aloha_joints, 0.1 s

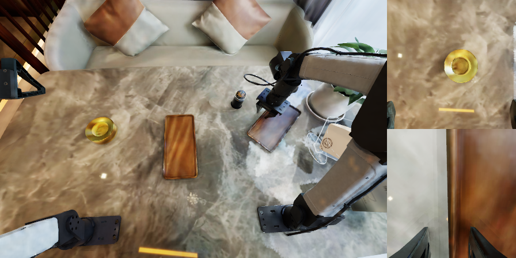R joints 0 116 81 -55 0 46, 370 -311 19, 1 1 -100, -72 -69 -1, 35. L joints 13 78 98 -84 6 10, 279 352 291, 44 -2 -90, 0 -100 2, 98. Camera 53 5 544, 44 -5 -90, -5 -100 3
[0.219, 1.369, 1.702, -1.465, 0.111, 0.182, 1.00, -0.005, 2.017, 1.407, -0.954, -0.008, 0.798, 0.35]

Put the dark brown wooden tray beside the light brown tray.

[0.219, 1.369, 1.702, -1.465, 0.111, 0.182, 1.00, -0.007, 2.032, 1.406, -0.954, -0.004, 0.800, 0.35]
